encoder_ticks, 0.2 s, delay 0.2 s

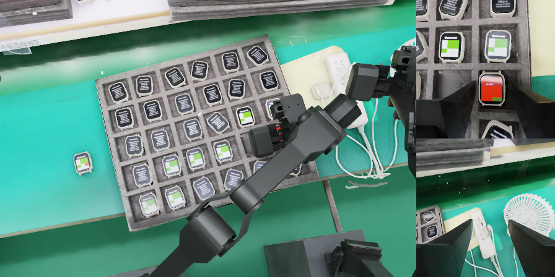R joints -17 71 73 -42 1 0, 341 -337 272, 72 -24 -65, -30 -95 1, 43. L joints -58 138 122 -67 -22 -62, 317 -157 54, 39 10 -92, 10 -99 -7, 43. Camera 80 58 1012, 25 -4 -97, -17 -98 0
1856,2851,2873,1565,2060,2045,43,1384,3617,3436,1287,1793,1346,43

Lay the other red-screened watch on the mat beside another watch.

1856,2851,2873,1565,2060,2045,44,1384,3616,3401,1324,1795,1344,45
